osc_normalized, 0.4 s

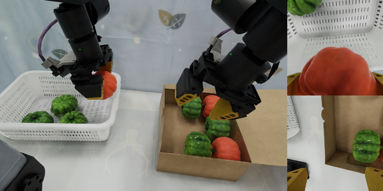R 171 -78 173, 8 36 -93, -4 -93 -36, 66. L 258 146 135, 4 -19 -98, 100 2 4, 71. Camera -70 16 405, 75 5 -66, 9 -99 3

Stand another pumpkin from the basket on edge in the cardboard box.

[0.089, 0.124, 0.162, 0.327, -0.123, -0.016, -0.53, -0.061, -0.264, 0.078, -0.311, -0.065, -0.091, -0.30]
